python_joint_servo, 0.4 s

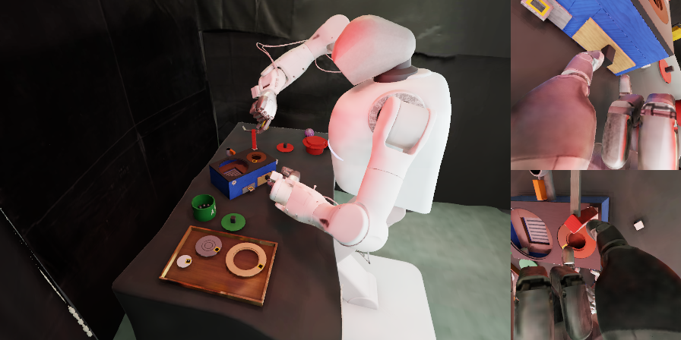R joints 131 -29 -62 86 -131 -46 24, 494 -126 200, 48 12 -87, 19 -98 -3, 33, tips -46 -74 198, -44 -115 198, -24 -78 95, -3 -79 90, 15 -86 80. L joints 21 -40 39 96 94 -41 -16, 379 14 54, 81 -56 -17, -56 -83 0, 34, tips -48 74 196, -47 117 196, -26 77 97, -6 78 92, 12 85 81. Camera 159 968 784, 24 -78 -58, -95 -30 0
right.servo_j([2.289, -0.504, -1.090, 1.501, -2.287, -0.810, 0.418])
right.gripper.move(0.033)
right.move_thumb(-0.046, -0.074, 0.198)
right.move_index(-0.044, -0.115, 0.198)
right.move_middle(-0.024, -0.078, 0.095)
right.move_ring(-0.003, -0.079, 0.090)
right.move_little(0.015, -0.086, 0.080)
left.servo_j([0.367, -0.702, 0.673, 1.683, 1.633, -0.708, -0.274])
left.gripper.move(0.034)
left.move_thumb(-0.048, 0.074, 0.196)
left.move_index(-0.047, 0.117, 0.196)
left.move_middle(-0.026, 0.077, 0.097)
left.move_ring(-0.006, 0.078, 0.092)
left.move_little(0.012, 0.085, 0.081)

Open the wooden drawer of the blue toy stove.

right.gripper.move(0.035)
right.move_index(-0.043, -0.115, 0.198)
left.servo_j([0.392, -0.666, 0.662, 1.631, 1.615, -0.713, -0.290])
left.gripper.move(0.036)
left.move_index(-0.047, 0.116, 0.196)
left.move_ring(-0.006, 0.079, 0.092)
